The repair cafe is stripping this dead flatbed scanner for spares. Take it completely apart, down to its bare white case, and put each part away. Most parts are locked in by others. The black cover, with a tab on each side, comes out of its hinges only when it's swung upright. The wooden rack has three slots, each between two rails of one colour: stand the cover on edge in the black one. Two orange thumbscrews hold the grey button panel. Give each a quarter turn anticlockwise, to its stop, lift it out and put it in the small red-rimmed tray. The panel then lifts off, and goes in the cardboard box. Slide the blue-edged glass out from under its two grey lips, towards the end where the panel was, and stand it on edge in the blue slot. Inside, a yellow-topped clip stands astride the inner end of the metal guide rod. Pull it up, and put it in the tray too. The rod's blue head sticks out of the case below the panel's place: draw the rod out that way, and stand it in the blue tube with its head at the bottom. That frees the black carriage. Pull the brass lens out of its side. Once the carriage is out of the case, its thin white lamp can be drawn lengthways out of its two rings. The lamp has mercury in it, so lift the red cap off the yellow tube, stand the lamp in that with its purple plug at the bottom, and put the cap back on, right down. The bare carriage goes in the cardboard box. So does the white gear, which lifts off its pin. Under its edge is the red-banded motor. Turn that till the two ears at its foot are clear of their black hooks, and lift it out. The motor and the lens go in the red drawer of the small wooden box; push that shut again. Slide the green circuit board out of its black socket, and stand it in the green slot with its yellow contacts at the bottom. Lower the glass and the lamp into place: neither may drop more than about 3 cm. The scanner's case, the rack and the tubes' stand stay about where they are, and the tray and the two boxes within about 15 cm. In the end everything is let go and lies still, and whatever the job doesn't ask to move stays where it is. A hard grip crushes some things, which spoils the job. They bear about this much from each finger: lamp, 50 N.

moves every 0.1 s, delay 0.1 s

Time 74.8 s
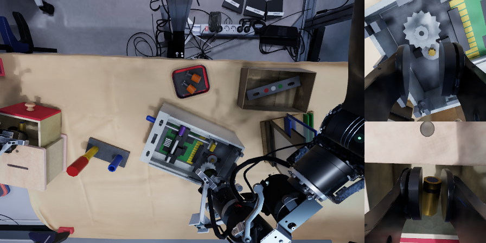C609 R387620196491594466402498520016e404558264 L521605174477595479431499572025e565559225

R502527501 L502500498
R500513499
R499504500
hold
hold
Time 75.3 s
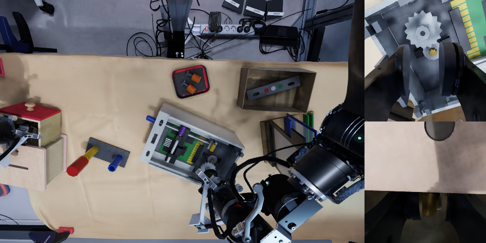C609 R388629196493594467402500521016e407564262 L521605174478595479430500572025e565559225

R498499500
R498499500
hold
R499500500499500500514 L498506498
R499500500500500500514 L497511496
R500500500500500500512 L496517497
L495521498
R500491501 L497522501
R500483501 L498519503
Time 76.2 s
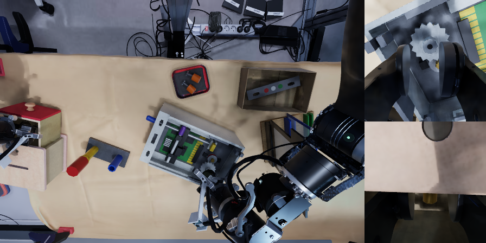C609 R389628196493594466402500520029e407563262 L521610171478595477430501571025e562560225

R499462502 L499512503e495512504
R498445504 L499506503e496511503
R520458494498499504514 L498505504502500501474
R542477484497499508514e503506497 L499505504502500501474
R565492480489498508516e508520499 L499503503501500501484
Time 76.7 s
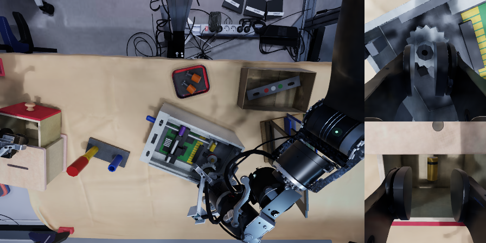C609 R392612196487593466403495523038e403558266 L521614171478595477431501572016e561563226

R574497479480500507509 L499503503501500500484
R563496488474502507506 L499503503501500500484
R553493492472502506500 L499503502
R545491497471504505500 L499502502
R546491497470505503500e560578527 L499501501
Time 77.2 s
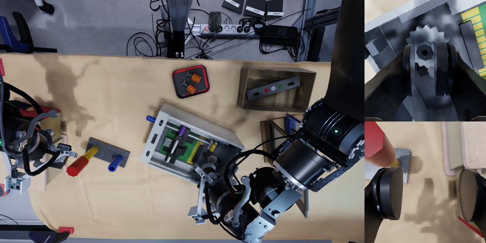C609 R418604186470567432406490532051e409570269 L521614171478595477430501572016e561564226

R541500503477505498500 L499501501
R536505504484502497500
R518501501491501499500 L499501501
R507502501497501498500e514510505
R502501501e507505502
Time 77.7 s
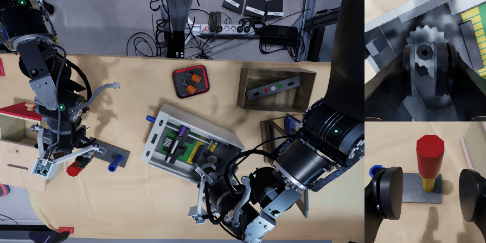C609 R431601186465542416408499538051e427591276 L521614171478595477430501572016e561564226

R502501501
R502501501
hold
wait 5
R498504495 L499494501
R496507490 L499487501
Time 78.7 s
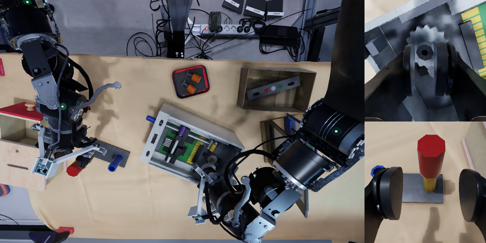C609 R432601186465542416408500538051e430593277 L521614171478595477430501572016e561564226

R493512484 L499476500
R492511480e523511489 L500467501
R492509481e526512489 L501466510499499502490
R493509483 L503469513495497502490
R495507484 L509482526493496503490
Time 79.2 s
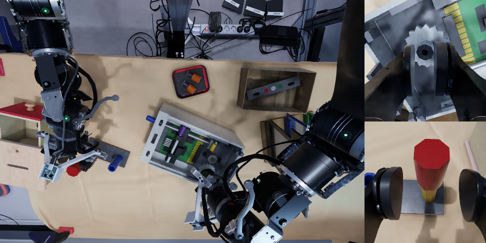C609 R429607179465543416407499538051e436596274 L519605175477595479430499571016e564562226

R494504486 L512493534491494504490e541504521
R496501491e512504493 L515503544491493503490e544507528
R498499496e513505497 L518506549491493502490
R500500499499501499460 L524507552493491502490
R501501499500500499460 L531509555495489502490
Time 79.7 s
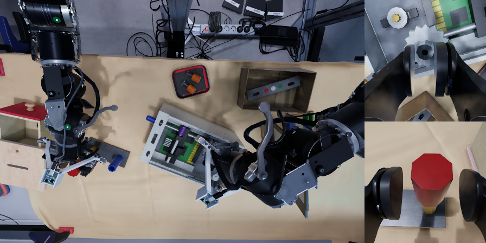C609 R427608175465542416408500538045e440597270 L521603195473589463422503563016e580565237

R499500499500500500462 L542511550499486500490
R499500499500500500470 L549513547503485499490
R499500500500500500470e507502499 L554512542504483498490
R499500500500500500470e508503499 L556512542505483498490e534492557
L553513539505483498490e530489559
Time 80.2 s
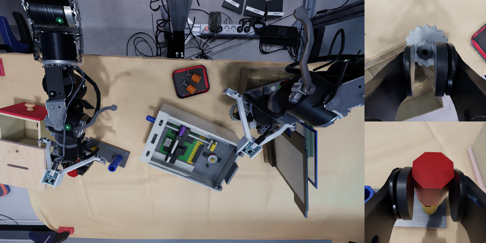C609 R427608175465542416408500538031e441597270 L540609219481589459410500543016e596566258

L551517540506483498490
L534525529505490498490
L520532517503495497490
L507535507502498498490
L502534503e492520511
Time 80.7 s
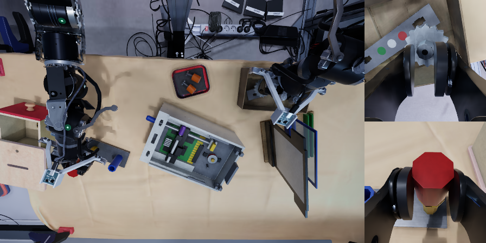C609 R427608175465542416408500538031e443598270 L555619231489592462403499526016e604564277

L499528501e491521511
L498522501
Re505502499 L499512500
Re505502499 L501503496
L502499495
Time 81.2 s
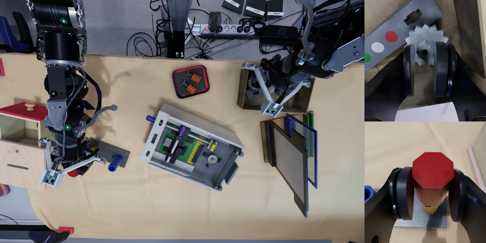C609 R427608175465542416407500538031e443598270 L554630233490593464403499526016e601570280

L502499495
L502499495
L502499495
L502499495
L502499495
R500495500 L502499495498500500514
R500490500 L502499495498500500511
R500484500 L502499496499499499508
R499479499 L501498497
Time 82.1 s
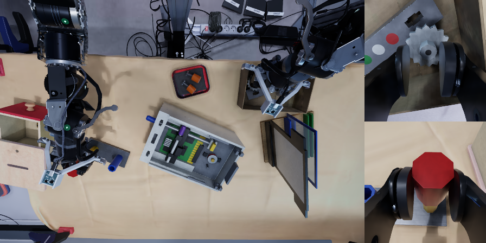C609 R428607175465543417408500539031e444598271 L554630233489592463403499526026e601570281

R503483510 L501491496e498504505
R505488523 L502485496e500502506
R507500534 L496471495497501502500
R507511539e510508538 L490460494497503502500
R505525529e515508533 L476460478492506504500
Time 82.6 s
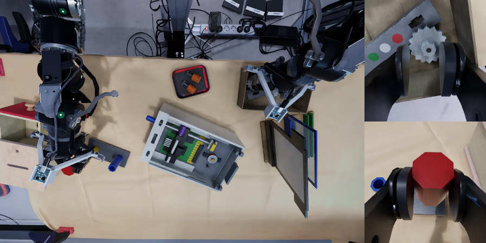C609 R430601183466540415407501538031e444599276 L554623232489592463404499526026e600572280

R504537518 L463465462487508506500e479525473
R503546510 L454474454492508504500e465533454
R501546506 L452478451498507503500
R501543503 L454480443503505500500
R501540502 L458480440507503496500
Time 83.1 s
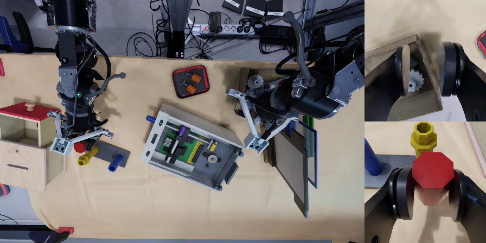C609 R431617189465540415407500538031e449601286 L539612216482590461407498536026e590578262

R500528502 L461480443507503495500
R500519502 L466479445507503494500
R500511500 L476482459504502496500
R500510500 L482486473502502498500
R500505500e495499499 L490493489e491484486
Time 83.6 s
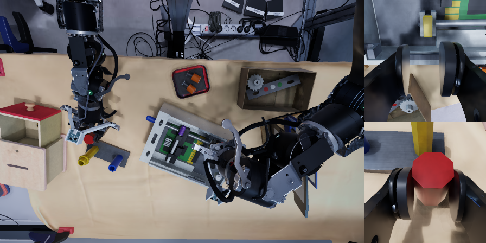C609 R431629190465542416408499538031e451602286 L524607194488596474408499539026e573569234

Re494499500 L497498497e498489493
L500497499
L501497499
hold
hold
